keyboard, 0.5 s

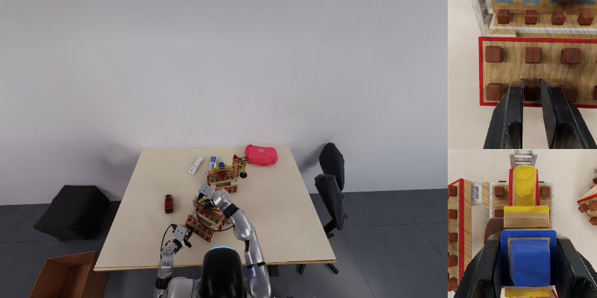R -74 836 429, -45 86 25, 49 1 87, 31. L -160 923 333, 45 40 80, 87 0 -49, 13. Camera 1004, 0 72 70, 100 -1 0

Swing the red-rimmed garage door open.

R> a2 s1 q1 x31 L> d4 r20 w8 k2 j2 x13
